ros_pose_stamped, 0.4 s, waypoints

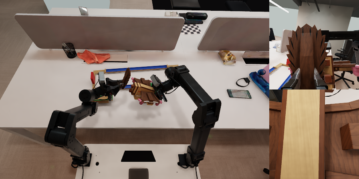R 308 -50 213, -29 88 -38, 95 22 -24, 31. L 335 95 293, 28 -92 27, -95 -22 24, 22. Camera -93 41 915, 53 -2 -85, 0 -100 2
right_pose: {position: {x: 0.3083, y: -0.0498, z: 0.2129}, orientation: {x: -0.568, y: -0.607, z: -0.264, w: 0.490}}
right_gripper: {position: 0.0312}
left_pose: {position: {x: 0.3350, y: 0.0951, z: 0.2929}, orientation: {x: 0.526, y: -0.296, z: 0.577, w: 0.550}}
left_gripper: {position: 0.0219}

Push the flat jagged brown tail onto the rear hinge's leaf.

right_pose: {position: {x: 0.3080, y: -0.0501, z: 0.2125}, orientation: {x: -0.568, y: -0.608, z: -0.266, w: 0.487}}
right_gripper: {position: 0.0000}
left_pose: {position: {x: 0.3290, y: 0.0911, z: 0.2929}, orientation: {x: 0.527, y: -0.292, z: 0.581, w: 0.547}}
left_gripper: {position: 0.0000}
